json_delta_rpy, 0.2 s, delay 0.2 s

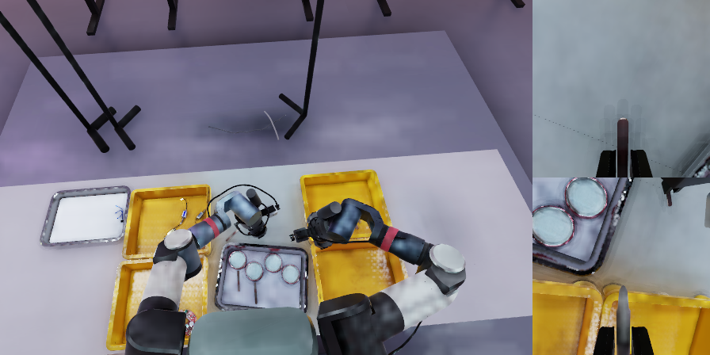R 334 -217 194, 20 24 -95, 94 21 25, 10. L 423 -18 48, 6 -18 -98, -91 -42 2, 7. Camera -34 -36 1274, 49 -2 -87, -7 -100 -1

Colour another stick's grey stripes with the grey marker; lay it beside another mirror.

{"right": {"position": {"x": 0.5, "y": 0.5, "z": 0.5}, "grip": 0.00}, "left": {"position": {"x": -4.7, "y": -4.4, "z": 2.9}, "rotation": {"roll": -4.4, "pitch": 3.2, "yaw": 9.7}, "grip": 0.00}}
